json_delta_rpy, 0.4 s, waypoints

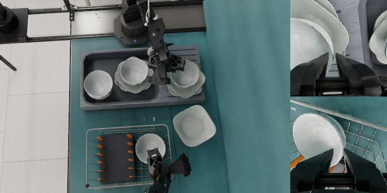R 59 -221 96, -7 36 -93, 22 -90 -37, 16. L 154 164 142, 26 -7 -96, -93 25 -27, 12. Camera 14 -285 1275, 2 29 -96, 100 -6 0

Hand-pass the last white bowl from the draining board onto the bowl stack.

{"right": {"position": {"x": -0.7, "y": -3.0, "z": 3.4}, "rotation": {"roll": -0.1, "pitch": 0.0, "yaw": 0.3}, "grip": 0.28}, "left": {"position": {"x": 0.5, "y": -0.1, "z": 0.1}, "rotation": {"roll": 0.0, "pitch": -0.2, "yaw": -0.2}, "grip": 0.00}}
